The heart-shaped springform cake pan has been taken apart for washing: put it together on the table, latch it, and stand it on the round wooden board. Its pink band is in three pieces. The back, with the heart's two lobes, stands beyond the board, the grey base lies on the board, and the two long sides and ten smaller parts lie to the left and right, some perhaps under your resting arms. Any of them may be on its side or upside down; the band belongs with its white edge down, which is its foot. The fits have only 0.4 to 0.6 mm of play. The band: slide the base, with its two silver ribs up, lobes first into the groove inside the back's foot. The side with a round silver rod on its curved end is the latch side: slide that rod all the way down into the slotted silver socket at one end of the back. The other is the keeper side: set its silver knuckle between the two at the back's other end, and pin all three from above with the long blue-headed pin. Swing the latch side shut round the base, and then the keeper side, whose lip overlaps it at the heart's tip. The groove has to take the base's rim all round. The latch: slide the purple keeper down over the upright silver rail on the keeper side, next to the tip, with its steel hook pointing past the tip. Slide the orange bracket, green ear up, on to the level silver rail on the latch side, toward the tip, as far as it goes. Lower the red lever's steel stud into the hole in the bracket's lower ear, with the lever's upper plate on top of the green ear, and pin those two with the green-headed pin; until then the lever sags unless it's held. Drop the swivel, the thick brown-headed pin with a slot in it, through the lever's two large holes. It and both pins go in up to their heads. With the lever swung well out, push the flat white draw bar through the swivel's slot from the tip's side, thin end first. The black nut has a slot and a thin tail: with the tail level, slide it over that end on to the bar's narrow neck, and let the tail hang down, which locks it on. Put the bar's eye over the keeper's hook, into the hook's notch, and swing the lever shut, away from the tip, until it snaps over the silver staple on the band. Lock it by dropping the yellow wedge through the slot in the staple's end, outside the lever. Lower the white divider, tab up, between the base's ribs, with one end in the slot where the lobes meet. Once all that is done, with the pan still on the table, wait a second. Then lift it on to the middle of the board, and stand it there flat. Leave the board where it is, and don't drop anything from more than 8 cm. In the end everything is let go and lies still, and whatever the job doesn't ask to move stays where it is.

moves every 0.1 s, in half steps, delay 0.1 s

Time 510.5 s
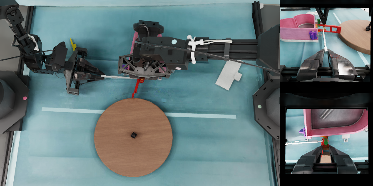C574 R505689317499600504600501494017 L475694319598517487487501401008

L505494493
L505494493
L505494493
L505494493
L504496494
L503496492
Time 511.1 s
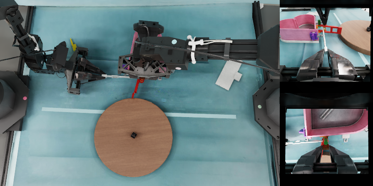C574 R505689317499600504600501494017 L476694320598516488487501401008

L502498495
L501498493
L501500493
L501500493
L501500493
L500500496
L500500496
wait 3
L495500498
L488500499
L485500501
L481500503
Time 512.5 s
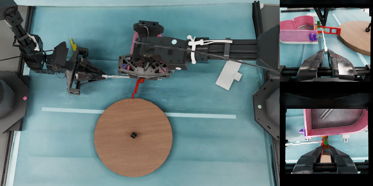C574 R505689317499600504600501494017 L476693319598515487486501401008

L483502502
L486504503
L488506504
L491506504499500503493
L489508505
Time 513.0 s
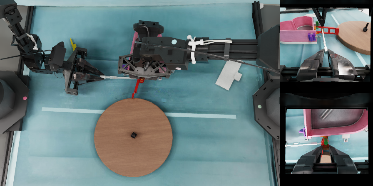C574 R505689317499600504600501494017 L474693318598515484483502401008

L491510513499496503493
L493508517
L494506519501494502493
L497504521501492502493
L502504521501492502493
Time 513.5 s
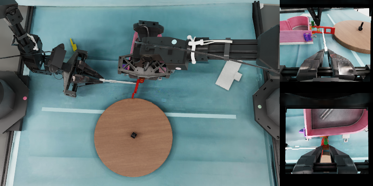C574 R505689317499600504600501494017 L474693315597515480480501402008

L500504522501492502493
L500504522501492502493
L499502521500492500493
L499502521500492500493
L499502521500492500493
L499502521500492500493
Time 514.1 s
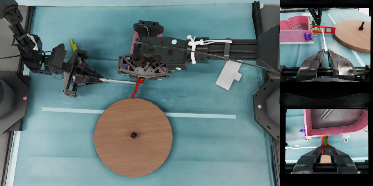C574 R505689317499600504600501494017 L474693316597515481481501402008

L499502516500494500493
L500502513
L498502510
L501500506
hold
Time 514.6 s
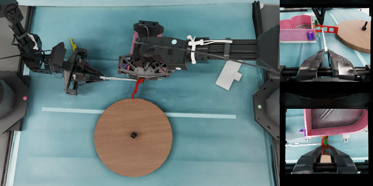C574 R505689317499600504600501494017 L474694318597515483483501401008

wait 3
L500500500
L501498502
hold
hold
L503498501
L504498500
L506498499
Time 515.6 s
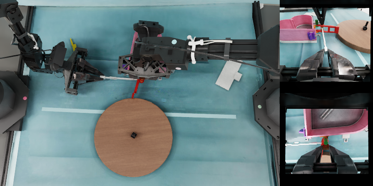C574 R505689317499600504600501494017 L474694318597516484483501401008

L508496498
L508496498
L509496496
L508498494
L505498493
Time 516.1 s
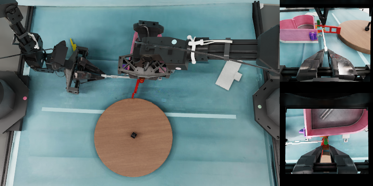C574 R505689317499600504600501494017 L475694320598516485485501401008

L503498492
L503498492
L503498492
L504498494
L503498492
L501498493
L501500493
L501500493
L501500493
L500500496
L500500496
L500500496
L500500496
L500500496
L500500496
L500500496
L500500496
L500500496
L500500496
L500500496
hold
L495500498
L490500498
L485500501
L482500504
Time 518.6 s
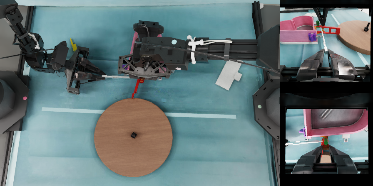C574 R505689317499600504600501494017 L476693319598515483483501401008

L482502504
L486504507
L490506507500496504493
L491508513500494504493
L491506522499490503493
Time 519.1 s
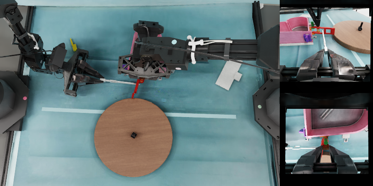C574 R505689317499600504600501494017 L474693315596515478478501403008

L491504527499488503493
L495506525499490503493
L497504526499490503493
L497504526499488503493
L497504526501488502493
L497504526501490502493
L496504527501490502493
L496504527501490502493
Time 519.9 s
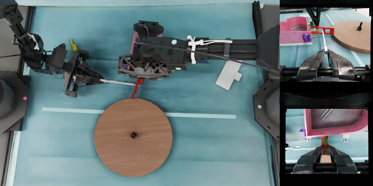C574 R505689317499600504600501494017 L474693315596515478478501402008

L496504527501490502493
L496504524501490502493
L497502521501490502493
L496502515501494502493
L498502510
L498500505
L500498500
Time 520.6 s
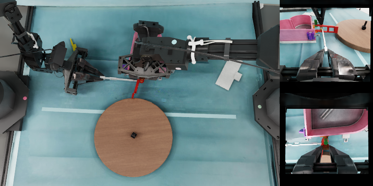C574 R505689317499600504600501494017 L474694318597516482482501402008

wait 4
L502500499
L504500503
L504500504
L506498504501500497493
L507498505
L508498507
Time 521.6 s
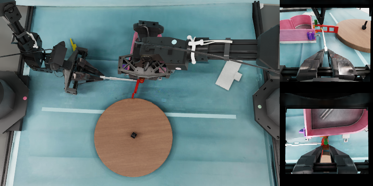C574 R505689317499600504600501494017 L474694318597516482481502402008

L505500506
L504500504
L504500504
L504500504
L504500503
L504500503
L504500503
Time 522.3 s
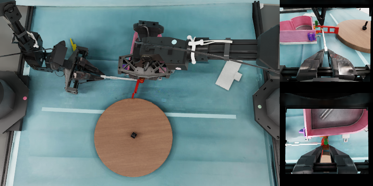C574 R505689317500600504600501494017 L475694319597515482481502402008

hold
hold
hold
L500500500
hold
L497500499
L498498501500498500493
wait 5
L497500495
L497500495
L497500495
L497500495
L497500495
hold
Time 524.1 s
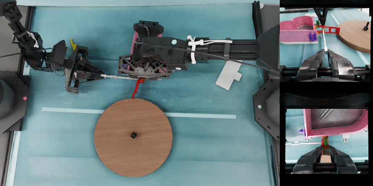C574 R505689317499600504600501494017 L475693319597515483483502402008

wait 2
R497498499
R496498500
R496498500
R493498499
R493500499
R491500500
R493500499
R493500499
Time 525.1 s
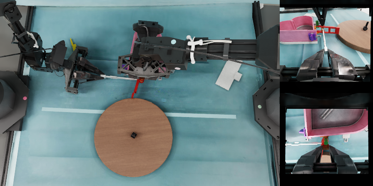C574 R505689317500600504600501494017 L475693319597515483482502402008

R493500499
R493500499
R495500498
R495500498
R495500498
R495500498
R496500500
R496500500
R496498500
R496498500
R495498498
R496500500
R496500500 L503502501
R496500500 L503502501
L505502502
L506502499
L509502500
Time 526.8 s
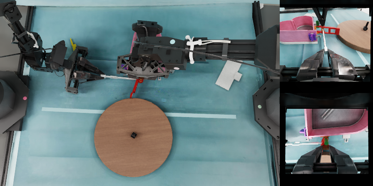C574 R504689317500600504600501494017 L475693319597515483483502402008

L509502500
L509502500
L510502502
L509502500
L506502499
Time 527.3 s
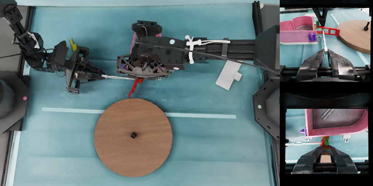C574 R504689317500600504600501494017 L476693319597515483483502402008

L504504500
L504502500
L504502500
L504502500
hold
hold
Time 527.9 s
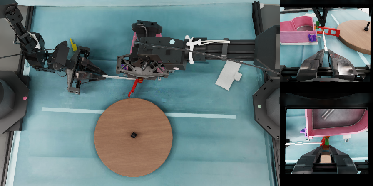C574 R504689317499600504600501494017 L476694319597515483482502402008

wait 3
L502502499
L504500498500498500493
L504500498
L504500498
L504500498
L504502498502498499493
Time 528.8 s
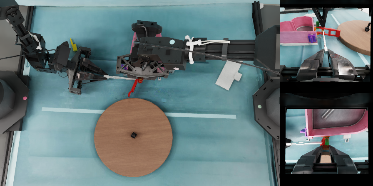C574 R504689317499600504600501494017 L477694319598515484483502401008

L504502498
L504500498
L504498498
L502498499
L502496499
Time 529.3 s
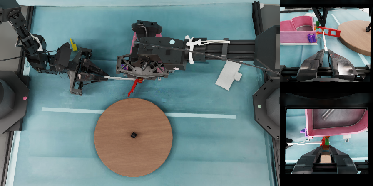C574 R504689317499600504600501494017 L478694318598515485484502401008

hold
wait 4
L502496499
L503494501
L504494500
L504496500
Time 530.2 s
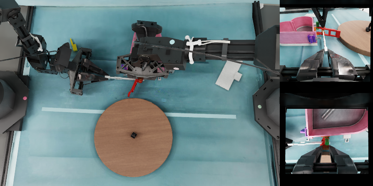C574 R504689317499600504600501494017 L478694318598515485484503401008

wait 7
L502502499
hold
hold
hold
L502502499
L504502500
L504502500
L504502500
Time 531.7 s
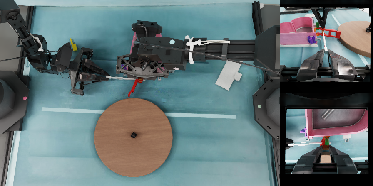C574 R504689317499600504600501494017 L479694318598515485484503401008

L504502500
L504502500
hold
hold
hold
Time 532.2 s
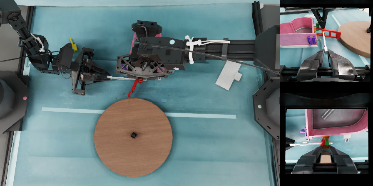C574 R504689317499600504600501494017 L480694318598515485484503401008

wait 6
L502500499
L504500500
L508500498
L509500500
L509500500
L509500500
L509500500
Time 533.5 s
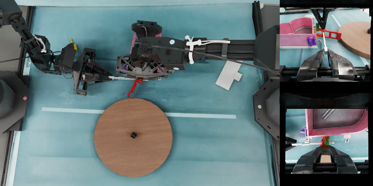C574 R504689317499600504600501494017 L481694318598514485484503401008

L509500500
L507500501
L505498502
hold
hold
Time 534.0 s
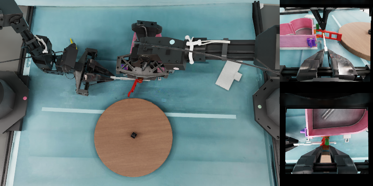C574 R504689317499600504600501494017 L483694318598515485484503401008

hold
hold
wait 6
R499498498500500500514
R500500500500500500509
R501500497500500500507
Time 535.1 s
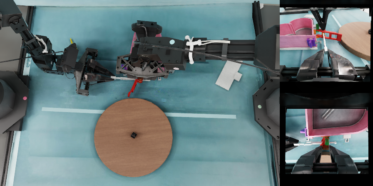C574 R504689317499600504600501494023 L483694318598515485484503401008

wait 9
R502486499
R502472499
R499456498
R495442498
R492452484495504507500
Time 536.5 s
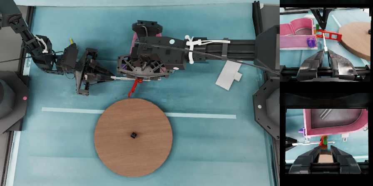C574 R505686316502600504600498494026 L483694318598515485484503401008

R490466467489510510500
R488478445481518512492
R491484428477522512492
R496490420472524512495
R494492416470524513500
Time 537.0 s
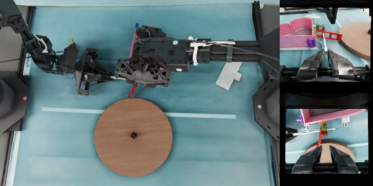C574 R503684305496599490598502480019 L483694318598515485484503401008

R495492418470524513500
R496492420470526513500
R496490420470526513500
R495490427474524511500
R496490444479516508500
